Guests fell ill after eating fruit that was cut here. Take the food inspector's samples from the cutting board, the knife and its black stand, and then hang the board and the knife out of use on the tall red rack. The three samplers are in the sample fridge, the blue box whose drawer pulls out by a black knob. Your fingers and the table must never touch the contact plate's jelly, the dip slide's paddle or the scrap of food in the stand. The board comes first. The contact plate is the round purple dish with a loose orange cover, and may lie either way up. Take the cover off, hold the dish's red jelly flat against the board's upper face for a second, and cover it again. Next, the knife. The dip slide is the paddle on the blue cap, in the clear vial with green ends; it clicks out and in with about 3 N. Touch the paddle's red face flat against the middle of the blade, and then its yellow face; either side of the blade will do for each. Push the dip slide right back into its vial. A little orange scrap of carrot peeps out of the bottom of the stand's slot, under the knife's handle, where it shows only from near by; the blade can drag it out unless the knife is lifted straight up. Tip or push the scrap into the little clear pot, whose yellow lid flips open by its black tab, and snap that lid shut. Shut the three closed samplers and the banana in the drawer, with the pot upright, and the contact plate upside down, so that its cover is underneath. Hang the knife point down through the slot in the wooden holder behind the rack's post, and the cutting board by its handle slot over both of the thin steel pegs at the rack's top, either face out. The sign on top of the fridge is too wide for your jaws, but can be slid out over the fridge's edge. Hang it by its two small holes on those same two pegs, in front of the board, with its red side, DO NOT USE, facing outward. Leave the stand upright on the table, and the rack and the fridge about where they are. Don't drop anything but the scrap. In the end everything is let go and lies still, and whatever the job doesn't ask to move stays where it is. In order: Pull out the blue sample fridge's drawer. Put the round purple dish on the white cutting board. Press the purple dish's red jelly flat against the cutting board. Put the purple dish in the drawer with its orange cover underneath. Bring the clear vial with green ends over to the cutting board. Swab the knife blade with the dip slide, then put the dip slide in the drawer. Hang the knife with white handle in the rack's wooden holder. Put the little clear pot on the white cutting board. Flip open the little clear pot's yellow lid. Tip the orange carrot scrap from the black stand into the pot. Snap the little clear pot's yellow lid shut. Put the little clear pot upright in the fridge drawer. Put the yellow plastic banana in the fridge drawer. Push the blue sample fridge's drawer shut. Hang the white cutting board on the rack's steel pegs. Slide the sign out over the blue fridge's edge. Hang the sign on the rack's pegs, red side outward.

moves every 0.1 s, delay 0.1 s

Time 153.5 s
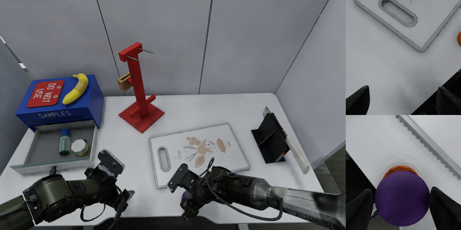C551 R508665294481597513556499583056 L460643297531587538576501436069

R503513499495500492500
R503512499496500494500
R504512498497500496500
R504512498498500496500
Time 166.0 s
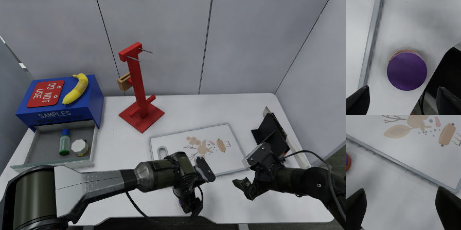C551 R547643305463583542576501565069 L504661295507600506544502410069

L500501498
L500501498
hold
hold
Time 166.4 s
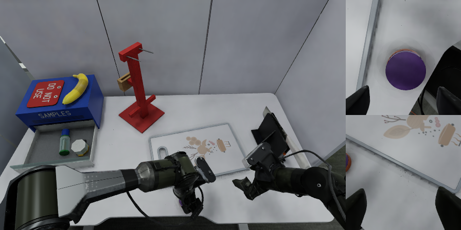C551 R547643305463583542576501565069 L504661295507600504543501410069

hold
hold
L502512501
L504522501
L504524501
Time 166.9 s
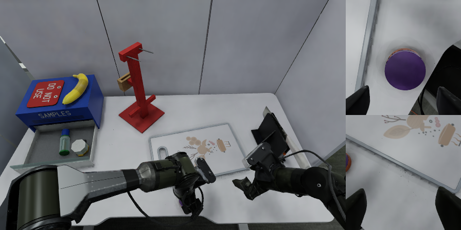C551 R547643305463583542576501565069 L505664295506600504543501410069

L504524501
L504521502
L503519502
L502517501
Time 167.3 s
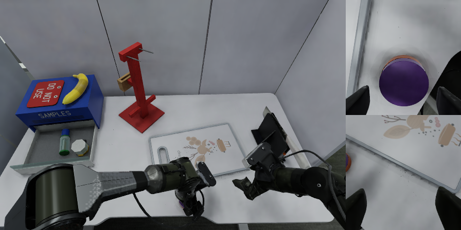C551 R547643305463583542576501565069 L506671295505600503543501410069

L502514501
L501510501
L501509501
L501509501
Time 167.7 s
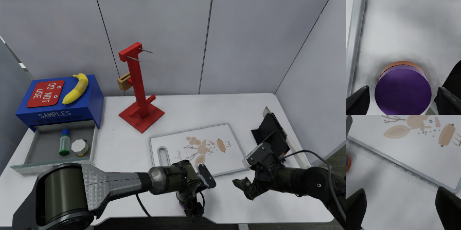C551 R547643305463583542576501565069 L506674295506600503543501410069

L501510501
L500510501
L500508501
L499505501
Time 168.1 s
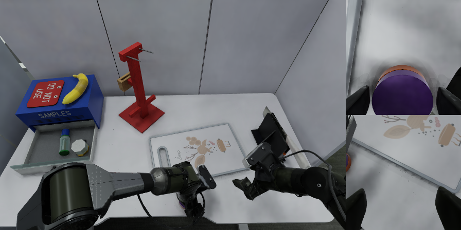C551 R547643305463583542576501565069 L507676295506600503543501410069

L499503501501499499460
L499502501501499499460
L499502501501499499460
L499502501501499499460
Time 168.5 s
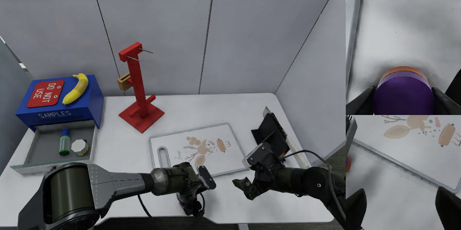C551 R547643305463583542576501565069 L507677295506600503543501410056

L499502501500499499460
L499502500
L499502500
L499502501
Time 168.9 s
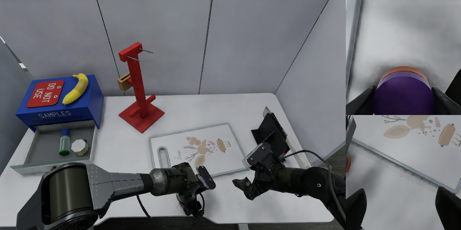C551 R547643305463583542576501565069 L507677295507600504543501410056

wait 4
L495479499
L490457499
L477453498500500502490
L468456497
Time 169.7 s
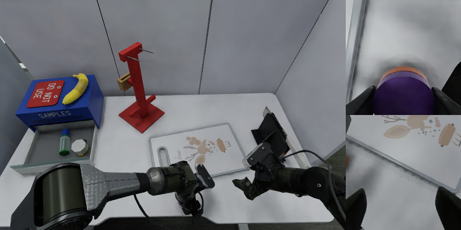C551 R547643305463583542576501565069 L504670295507600504544500410056

L461466497499500501490
L470477498
L469479499499499501490
L466479498
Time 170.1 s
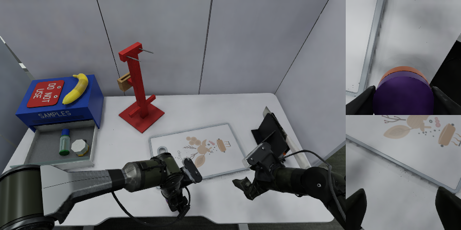C551 R547643305463583542576501565069 L495664295506600503545500411056

L459477498500498500490
L469480498
L469481499501498499490
L466481500501496498490
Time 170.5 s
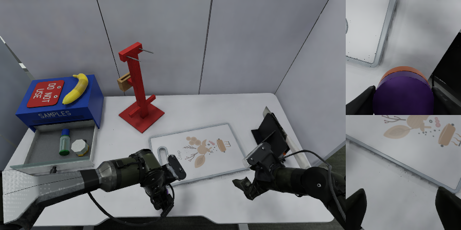C551 R547643305463583542576501565069 L484660295505600503548500412056

L459480500501495498490
L470483500501497499490
L469484500501496499490
L466484501502494498490
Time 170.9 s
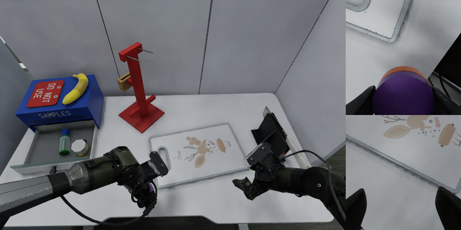C551 R547643305463583542576501565069 L473656296507600505553501415056

L458483502502491497490
L469486501502494498490
L469486501502493498490
L465486502503490498490
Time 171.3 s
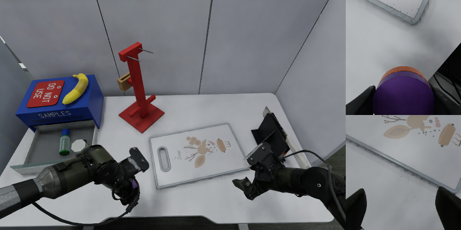C551 R547643305463583542576501565069 L461653297508599508561501421056

L458485504504487498490
L471488502503492499490
L471489502502491499490
L467489504503488499490
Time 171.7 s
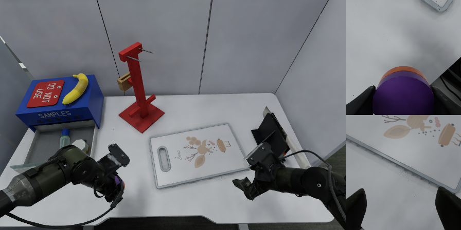C551 R547643305463583542576501565069 L450651299509599512571502430056

L466489504503487499490
L463489505503485500490
L461490506502483500490
L468491505501486500490
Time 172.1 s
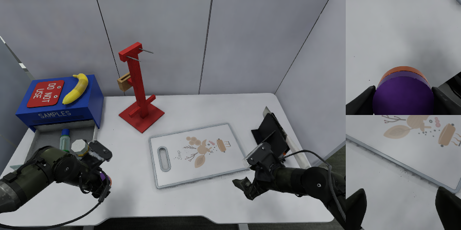C551 R547643305463583542576501565069 L437649302506598517584504445056

L467492505500486500490
L464492506500484500490
L469492506500486501490
L468492508499487501490
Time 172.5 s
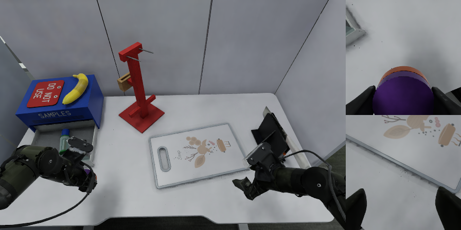C551 R547643305463583542576501565069 L425649304503598518593504463056

L466492511498486501490
L465493511497486501490
L465494512497487500490
L463495514497488499490
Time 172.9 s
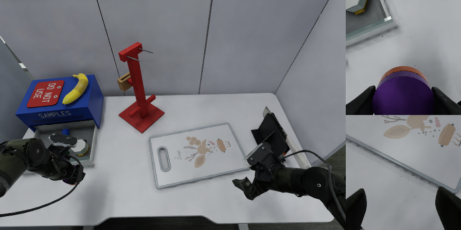C551 R547643305463583542576501565069 L414649308499599515598505479056

L461495515496488499490
L473494511497492499490
L473495511497494499490
L470496513497494499490
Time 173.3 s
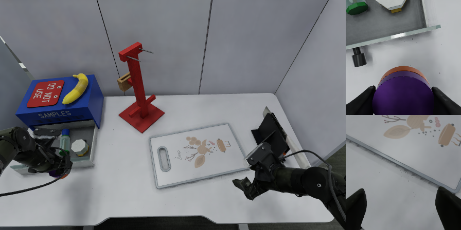C551 R547643305463583542576501565069 L404650312498599512599504490056

L463497517497493499490
L473496513498495499490
L473497514499496499490
L471498516499496499490
